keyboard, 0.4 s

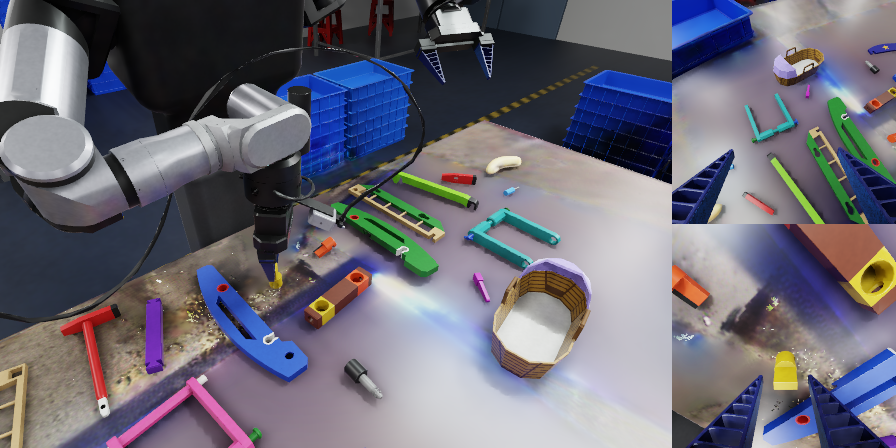R -112 506 539, 0 100 0, -1 0 -100, 47. L 264 257 839, 24 58 -78, -96 1 -29, 103. Camera 550, 0 60 80, 100 0 0

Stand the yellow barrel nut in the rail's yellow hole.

R> f1 w1 x47
